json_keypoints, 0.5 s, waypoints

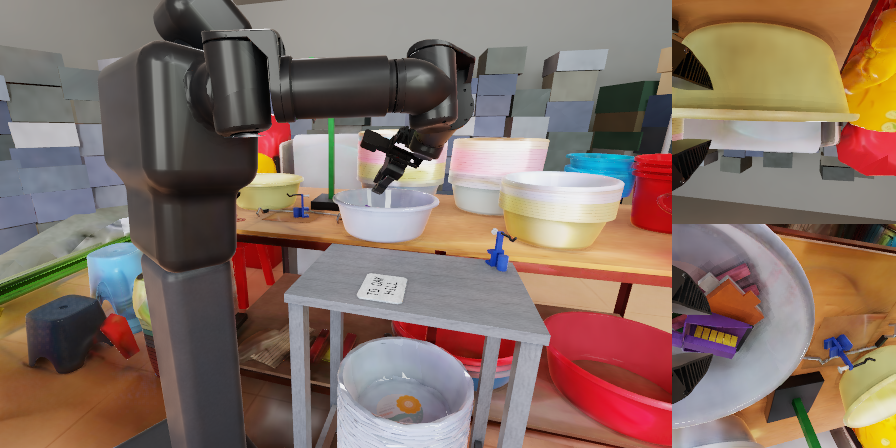R 572 -47 182, 27 72 -64, 68 34 66, 33. L 401 550 124, 90 44 0, 0 0 100, 42. Camera -275 -706 360, 68 68 -28, 71 -71 0
{"right": {"points": [539.8, -133.2, 259.0, 554.3, -56.2, 164.4, 589.9, -38.5, 198.9]}, "left": {"points": [292.6, 497.6, 124.4, 400.5, 550.1, 155.5, 400.5, 550.0, 93.0]}}

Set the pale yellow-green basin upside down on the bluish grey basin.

{"right": {"points": [539.8, -133.2, 259.1, 554.4, -56.2, 164.6, 589.9, -38.5, 199.1]}, "left": {"points": [308.9, 506.0, 125.2, 416.9, 558.4, 148.7, 417.0, 558.3, 101.7]}}
